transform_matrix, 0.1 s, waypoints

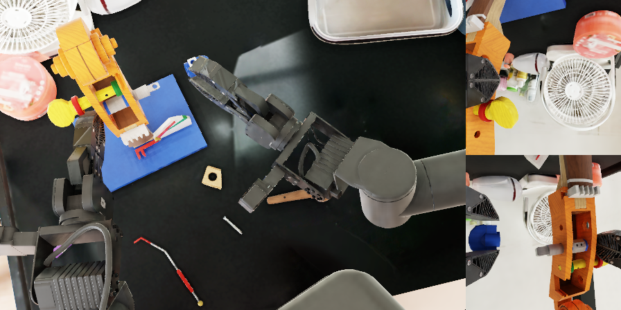R 451 -75 177, 89 45 4, 0 -9 100, 39. L 448 96 198, 86 -38 -34, 36 -1 93, 1. Camera 190 1 928, 16 -8 -98, -46 -89 0
right matrix: -0.448 -0.001 0.894 0.451 0.890 -0.091 0.446 -0.075 0.081 0.996 0.042 0.177; gripper: 0.039
left matrix: 0.356 0.362 0.862 0.448 0.926 -0.012 -0.377 0.096 -0.126 0.932 -0.339 0.198; gripper: 0.001

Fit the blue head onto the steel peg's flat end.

right matrix: -0.462 -0.206 0.863 0.443 0.883 -0.017 0.469 -0.051 -0.082 0.978 0.189 0.195; gripper: 0.000
left matrix: 0.362 0.361 0.860 0.448 0.923 -0.012 -0.384 0.096 -0.128 0.932 -0.338 0.198; gripper: 0.002
